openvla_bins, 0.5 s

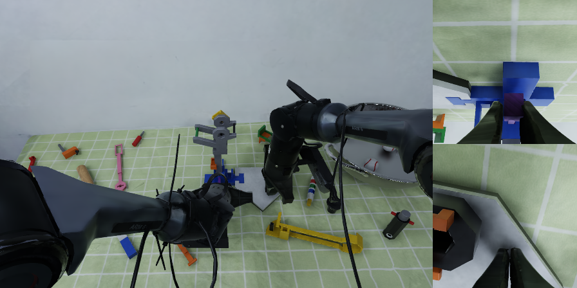R 130 107 622, -3 67 74, 16 74 -65, 0. L 5 110 610, 7 0 100, -100 3 7, 11. Camera 547, -7 -71 -70

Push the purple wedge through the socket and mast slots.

128 128 128 128 128 128 0 128 125 131 128 128 128 0
